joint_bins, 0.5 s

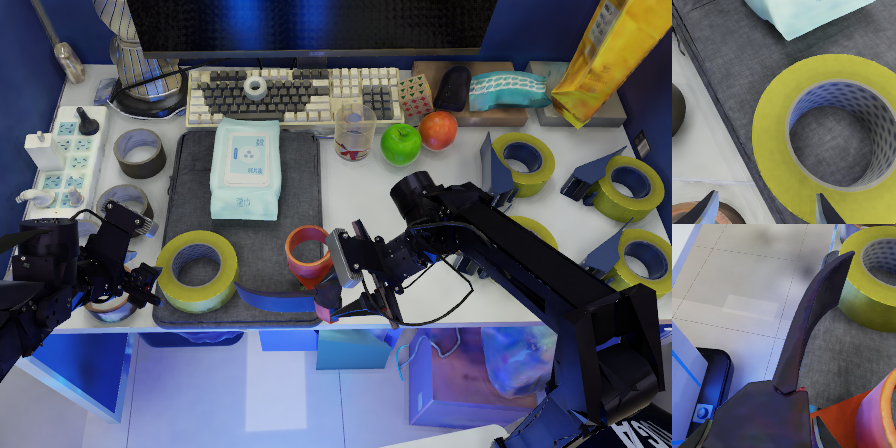R joints 13 95 67 -55 -55 -81, 278 -104 139, -11 81 -57, 99 11 -4, 44. L joints -13 88 57 -18 18 22, 387 164 123, 52 -45 -72, -65 -76 0, 47. Camera -14 -3 858, 49 -15 -86, -20 -98 6

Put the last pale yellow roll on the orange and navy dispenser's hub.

128 128 128 128 128 128 0 118 140 157 101 123 129 133
